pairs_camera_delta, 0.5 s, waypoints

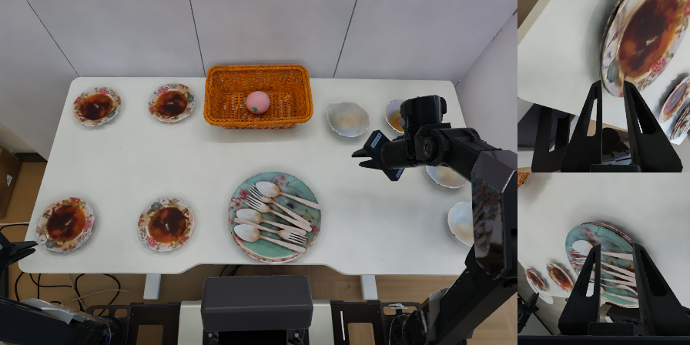R 232 -30 791, -46 6 89, 68 67 31, 27. L -532 176 806, 40 -9 91, 50 -81 -30, 19. Camera 856, 0 -43 -90

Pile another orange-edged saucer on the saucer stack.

R: position x=+0 y=+0 z=+0 rotation rx=+0.0 ry=-0.1 rz=+0.0 grip=+1 | L: position x=+98 y=-18 z=-13 rotation rx=+2.0 ry=+7.3 rz=+5.9 grip=+8
